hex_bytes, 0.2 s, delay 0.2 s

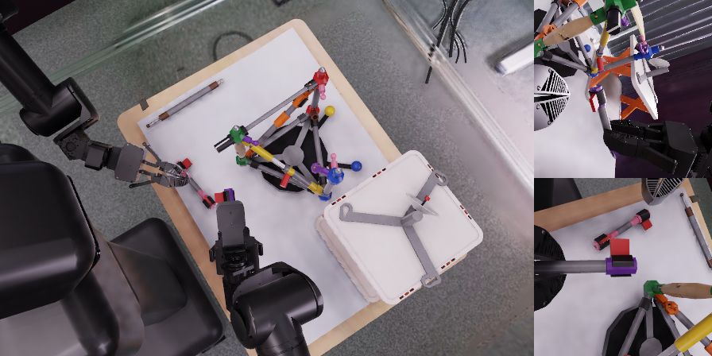R -73 955 125, -13 86 50, 99 7 14, 14. L -181 942 238, 94 21 -26, -31 27 -91, 0. Camera 1102, 0 97 25, 100 0 0

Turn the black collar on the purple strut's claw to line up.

800800800800800800FFF85685B86C84384776FFFF
